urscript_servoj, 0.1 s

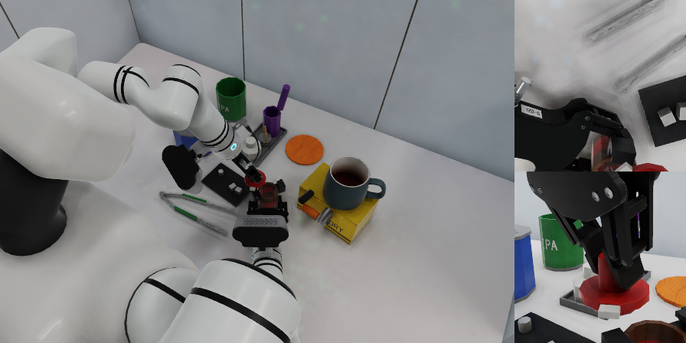R joints 6 117 -148 -54 -124 32 153, 392 -54 18, 83 45 -33, 48 -88 0, 47. L joints -65 -109 131 80 139 77 -49, 390 -21 103, 36 -19 -91, 46 89 0, 20. Camera -61 -293 835, 51 30 -81, 51 -86 0
servoj([0.1026, 2.0436, -2.5823, -0.9448, -2.1581, 0.5502, 2.6748]) # right
rq_move(63) # right
servoj([-1.1356, -1.9095, 2.2902, 1.3974, 2.4185, 1.3375, -0.8501]) # left
rq_move(174) # left

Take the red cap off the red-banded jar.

rq_move(252) # right
servoj([-1.0408, -1.8407, 2.3100, 1.5428, 2.4427, 1.3803, -0.9064]) # left
rq_move(255) # left
